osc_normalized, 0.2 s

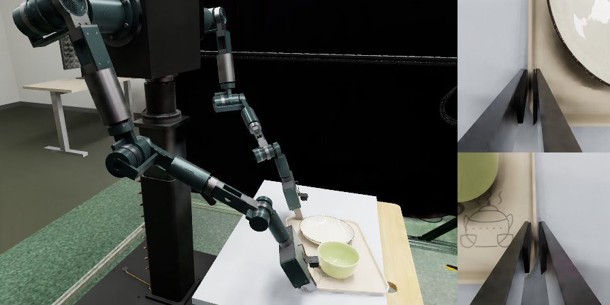R 621 -185 20, 48 14 -87, 28 -96 -1, 7. L 516 174 24, 33 10 -94, 29 -96 0, 6. Base. Camera 692 -972 690, -35 87 -34, 93 38 0

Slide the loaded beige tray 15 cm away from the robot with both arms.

[0.003, -0.005, 0.001, -0.005, -0.001, 0.015, 0.39, 0.000, 0.000, 0.000, 0.008, 0.002, -0.016, 0.40, 0.000, 0.000, 0.000]
